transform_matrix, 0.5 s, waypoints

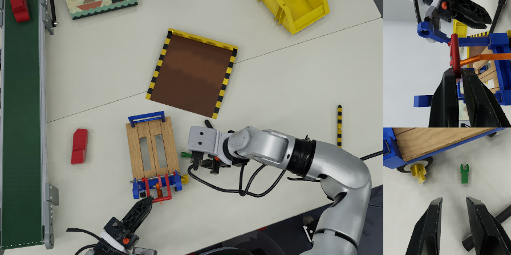R 301 -69 60, 23 48 -85, 88 -47 -3, 24. L 237 69 132, 54 -84 -1, -1 0 -100, 7. Camera 78 37 947, 32 -11 -94, -33 -94 0
right matrix: 0.408 0.884 0.227 0.301 0.742 -0.466 0.482 -0.069 0.532 -0.029 -0.846 0.060; gripper: 0.024
left matrix: -0.842 -0.015 0.540 0.237 -0.540 -0.002 -0.842 0.069 0.013 -1.000 -0.006 0.132; gripper: 0.007

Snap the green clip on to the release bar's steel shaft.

right matrix: 0.420 0.871 0.253 0.319 0.757 -0.490 0.432 -0.069 0.500 0.010 -0.866 0.056
left matrix: -0.841 -0.015 0.540 0.237 -0.540 -0.002 -0.842 0.069 0.013 -1.000 -0.006 0.132; gripper: 0.000
